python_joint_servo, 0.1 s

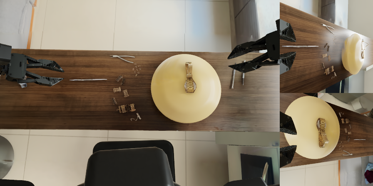R joints -66 -84 51 -99 -39 19 90, 401 -336 155, -3 65 -76, 100 -1 -4, 25. L joints -51 85 -55 -107 50 7 -69, 389 240 76, 0 -80 -60, -100 0 0, 24. Camera 160 -19 840, 20 -2 -98, -2 -100 2
right.servo_j([-1.154, -1.466, 0.897, -1.733, -0.675, 0.330, 1.569])
right.gripper.move(0.025)
left.servo_j([-0.899, 1.490, -0.966, -1.871, 0.867, 0.119, -1.198])
left.gripper.move(0.024)

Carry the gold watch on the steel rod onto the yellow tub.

right.gripper.move(0.026)
left.servo_j([-0.908, 1.501, -0.958, -1.865, 0.876, 0.118, -1.214])
left.gripper.move(0.026)
